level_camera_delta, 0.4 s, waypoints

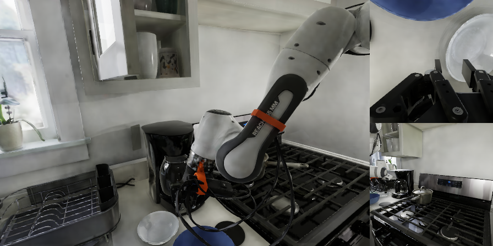R -25 409 510, -34 94 6, -92 -33 -20, 33. Camera 494, -1 22 97, 100 5 0

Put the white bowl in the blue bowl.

R476556506500500502501
